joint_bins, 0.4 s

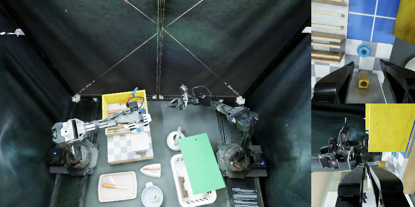R joints -59 20 23 106 74 -47, 279 -55 219, -17 99 1, 2 2 -100, 0. L joints 21 8 5 10 76 -92, 165 114 163, 17 4 -99, 32 -95 2, 43. Camera -218 11 1244, 44 0 -90, 2 -100 0

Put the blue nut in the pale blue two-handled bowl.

128 128 128 128 128 128 0 128 128 129 129 127 127 184
